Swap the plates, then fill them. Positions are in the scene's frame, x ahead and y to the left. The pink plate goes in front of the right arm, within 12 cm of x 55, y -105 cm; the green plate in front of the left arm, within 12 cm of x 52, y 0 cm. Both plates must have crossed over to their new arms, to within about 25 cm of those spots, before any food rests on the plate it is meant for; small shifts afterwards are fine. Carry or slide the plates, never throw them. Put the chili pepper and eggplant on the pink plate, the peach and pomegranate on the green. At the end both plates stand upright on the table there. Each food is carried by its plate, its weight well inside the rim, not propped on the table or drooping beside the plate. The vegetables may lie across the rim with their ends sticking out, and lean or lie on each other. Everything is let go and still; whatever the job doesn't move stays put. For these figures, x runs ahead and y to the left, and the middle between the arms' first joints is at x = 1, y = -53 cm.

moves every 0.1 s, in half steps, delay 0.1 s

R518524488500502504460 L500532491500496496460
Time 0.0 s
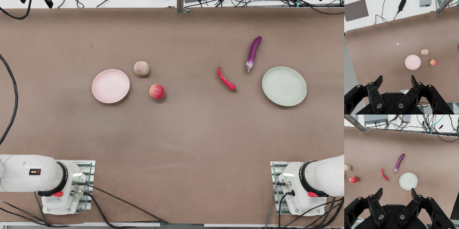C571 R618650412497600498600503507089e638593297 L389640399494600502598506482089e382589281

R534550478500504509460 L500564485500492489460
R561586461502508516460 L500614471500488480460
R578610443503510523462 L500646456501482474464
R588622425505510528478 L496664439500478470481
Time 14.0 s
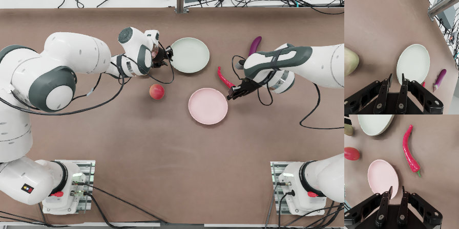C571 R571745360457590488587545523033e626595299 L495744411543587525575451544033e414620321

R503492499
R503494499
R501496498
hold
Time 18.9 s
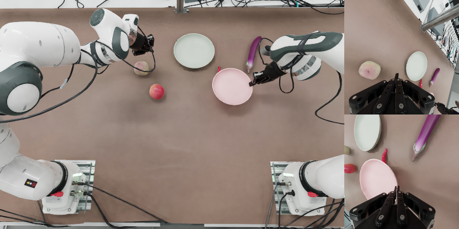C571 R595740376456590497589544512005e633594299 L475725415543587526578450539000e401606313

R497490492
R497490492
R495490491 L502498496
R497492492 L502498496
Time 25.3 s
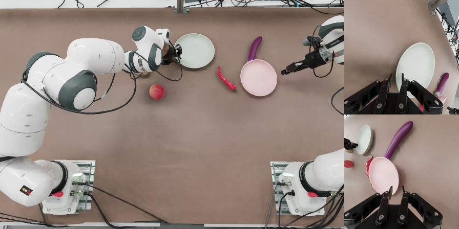C571 R640743394447585502581550531033e646601313 L507754422543587525575450543013e422637327

R488500508505504502500 L499504502500500500487
R491500505 L499500502500500500495
R494502499 L498500499500500500495
R500502496 L498498499500500500495
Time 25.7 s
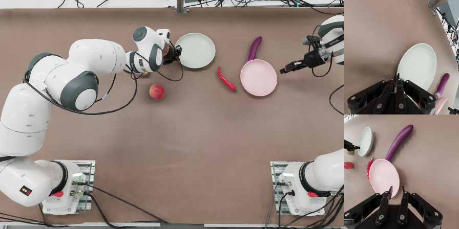C571 R638742396446584505581550531033e646601313 L507755422543587525575450543005e422638327

R502502495
R503500497
hold
hold
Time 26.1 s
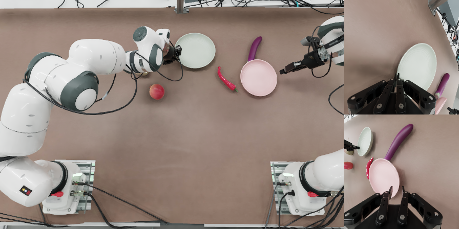C571 R638743395446584505581550531033e646601313 L507755422543587525575450543005e422638327

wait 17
R487516505 L498468499
R475536513 L496436498
R466554513 L484390493
R463570510 L471356483
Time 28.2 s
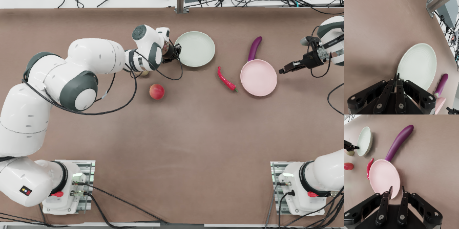C571 R636744396446584506581550531033e645602314 L506750424544586526575449542005e421634325

R468572508 L431350467496502500495
R474566508 L396360454496504500495
R484548511 L359398444493506501495
R493532512 L336430436495512502495
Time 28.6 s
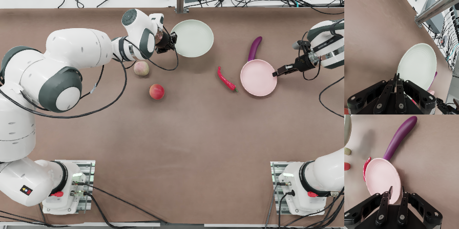C571 R632751395446584505581550531033e644604318 L495729424544586526575449543005e413620320

R497520512 L329462431496516500495
R497516512 L335480429498518499495
R498514510500498500467 L341488430498518499495
R498514505500500500467 L346490434500518500495
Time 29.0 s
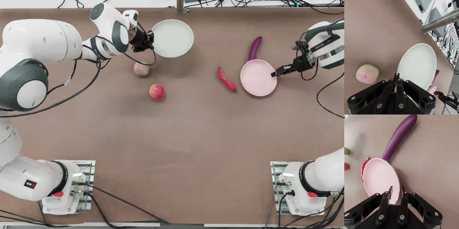C571 R631752397447584505581550531032e643606320 L468726418544587522577451539005e400607314

R501510503500500500468 L348486437501518498495
R502506501500500500485 L349482440501518498495
R503500499499500502494 L350480443502518496495
R503498499499500502494 L352480443503516497495
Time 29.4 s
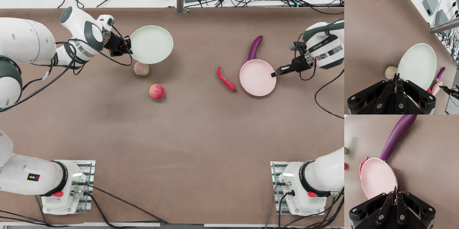C571 R631754397447584505581549531006e643607321 L442726411546587518580451535005e390601309

R503498499499500502495 L353480446503516497495
L352482448503516499495
R503470499 L352482450503518499495
R504444500 L350480453503518499495
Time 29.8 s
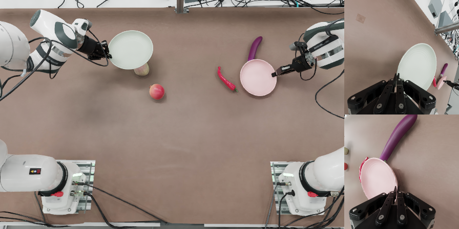C571 R631754397446584505581549531006e644607321 L420726406547587516581450530005e383597303

R535430500494510499495 L349482455503518499495
R566420494488520497495 L347484456502518501495
R593430487479534493495 L345488455504518502495
R606444483475544493495 L345492455503520503495
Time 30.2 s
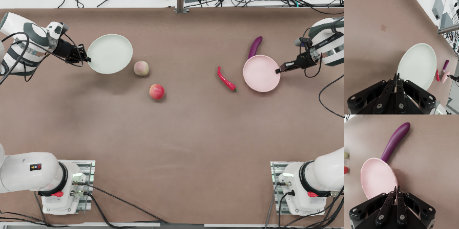C571 R637749400448585508583549525006e645605319 L396725400549586513582449526005e377595300

R607462482470550493495 L347508456503520503495
R603478480468552493495 L349520460501520503495
R593500482473542492495 L363552468501518503495
R587518486476532494495 L375586475499516502495
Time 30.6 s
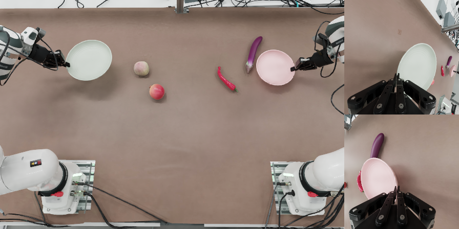C571 R656745400454588511588547494006e648604317 L368727392550586512584449519005e370596300

R558534488484516497495 L410622491499512502495
R535544489487508499495 L438646501497512501495
R515542491490502498495 L466634513497510501495
R502532495492500499495 L486610522500508500495
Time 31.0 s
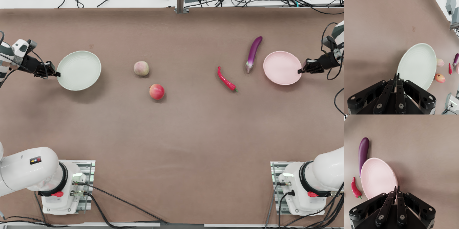C571 R664751399456589510588545484006e650607320 L356744387549587509585450518005e364601307

R496514498 L496576529503506499495
R495502502 L501548531505504498495
R495492502 L504524530505504498495
R495490502 L506512527507504499495
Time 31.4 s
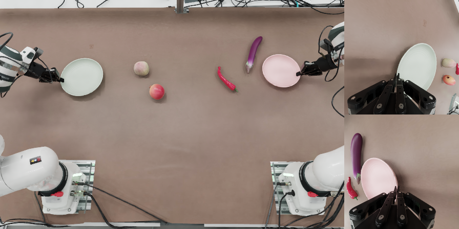C571 R664754398456589508588545484006e650609323 L355753387549587507585451518005e361606314

R496490500 L507506525507504499495
R496490498 L507506523505504498495
R495492498 L506506520505504498495
R495492498 L506506520505504498495
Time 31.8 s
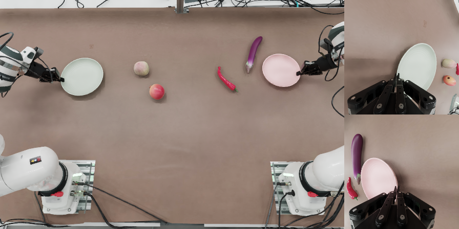C571 R664754399456589509588545484006e650609323 L355753388549587507585450517005e361607314

R495492496 L505508518
R497492497 L501508512
R500492496 L499508506
R501492494 L497504503
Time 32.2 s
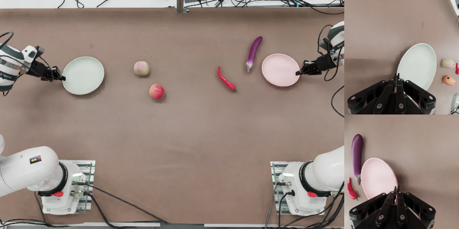C571 R663754399456590508588545483006e650609323 L356754390550586508585449515005e360608315

R502492495 L499502502
R502494495 L500498500
R501496492 L503496499
R501500492 L503496499
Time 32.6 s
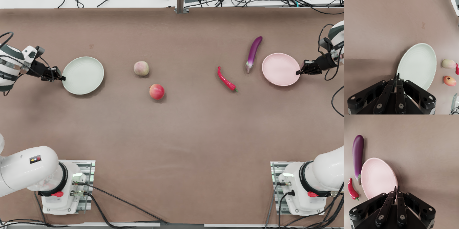C571 R663753399456589508588545484006e650608322 L355754391550586508585449515005e359608316

R501500494 L501496498
R499502493 L501496498
R498502495 L501496498
L501496498
